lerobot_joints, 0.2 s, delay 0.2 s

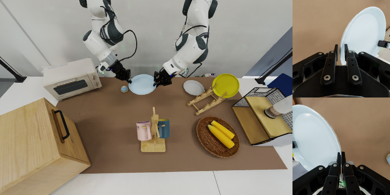R joints -1 -19 18 -135 46 128 11, 459 -119 226, 14 56 -82, -26 -77 -58, 4. L joints -14 0 -11 -111 -33 116 -4, 504 55 243, -7 -49 -87, -10 -87 49, 17. Camera 1011 -44 797, -59 5 -81, 3 100 4
{"right_j1.pos": -0.7, "right_j2.pos": -18.9, "right_j3.pos": 17.8, "right_j4.pos": -135.3, "right_j5.pos": 45.8, "right_j6.pos": 127.9, "right_j7.pos": 11.4, "right_grip.pos": 5, "left_j1.pos": -14.5, "left_j2.pos": 0.0, "left_j3.pos": -11.5, "left_j4.pos": -110.7, "left_j5.pos": -32.7, "left_j6.pos": 116.1, "left_j7.pos": -3.7, "left_grip.pos": 19}

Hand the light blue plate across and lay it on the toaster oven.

{"right_j1.pos": -0.7, "right_j2.pos": -18.9, "right_j3.pos": 17.6, "right_j4.pos": -135.3, "right_j5.pos": 45.8, "right_j6.pos": 127.7, "right_j7.pos": 11.4, "right_grip.pos": 0, "left_j1.pos": -13.8, "left_j2.pos": -1.4, "left_j3.pos": -10.6, "left_j4.pos": -109.8, "left_j5.pos": -32.4, "left_j6.pos": 113.6, "left_j7.pos": -3.6, "left_grip.pos": 53}
